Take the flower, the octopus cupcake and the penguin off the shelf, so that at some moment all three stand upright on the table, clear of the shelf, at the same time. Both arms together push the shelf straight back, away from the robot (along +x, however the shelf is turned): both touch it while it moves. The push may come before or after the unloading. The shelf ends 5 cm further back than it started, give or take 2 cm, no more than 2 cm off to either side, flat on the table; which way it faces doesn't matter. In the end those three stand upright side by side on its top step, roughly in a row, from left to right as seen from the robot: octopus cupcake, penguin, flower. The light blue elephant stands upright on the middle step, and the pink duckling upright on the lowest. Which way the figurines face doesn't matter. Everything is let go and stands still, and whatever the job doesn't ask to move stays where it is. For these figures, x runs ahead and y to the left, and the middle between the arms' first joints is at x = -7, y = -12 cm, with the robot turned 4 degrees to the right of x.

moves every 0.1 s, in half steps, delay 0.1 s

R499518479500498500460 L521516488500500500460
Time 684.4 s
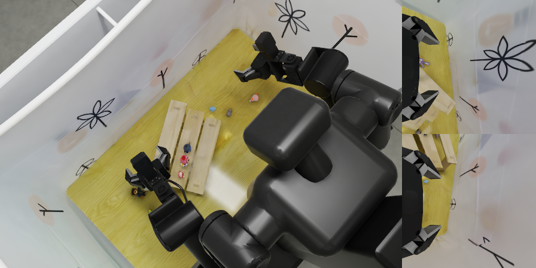C577 R532771377434560545558503582107e626762307 L452772296452560563579500561107e525763205

R495538457500496500460 L544530474500502500460
R498556441499492499460 L560546464497504497460
R498558438499492499460e574456487 L563550461497504497460e547428399
R501560438499492496460e568458501 L563552461497504497466e534418400
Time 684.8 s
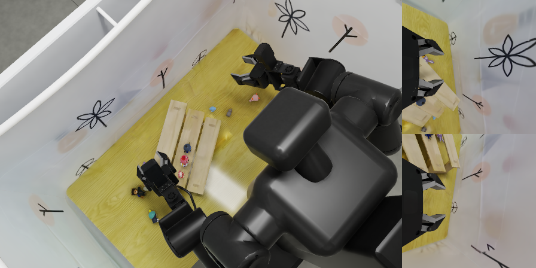C577 R531777370432558544556503583061e634758303 L459776293451558565580500560059e533756194

R502542456499494496460 L544542468494502497479
R501540458497492497461 L546540472494502497493
R496544453500492500475 L550538471500504500500
R498554441499490499491 L561550463e514422439
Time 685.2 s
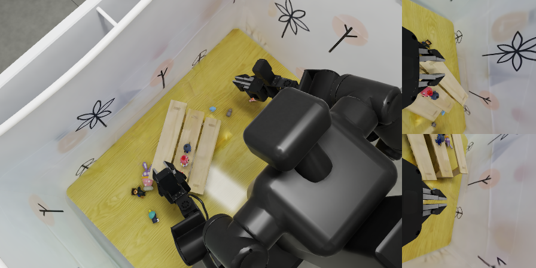C577 R530785361430559541552502586005e643752303 L468782287452558566581500559033e538744181

R501538455497492497500e527482513 L547540471496502496500e498446458
R499536459499492499500e522484517 L546540472496504496500
R496542453503490500500 L547542471500504500500
R497556439500490497500 L557554464497506497500
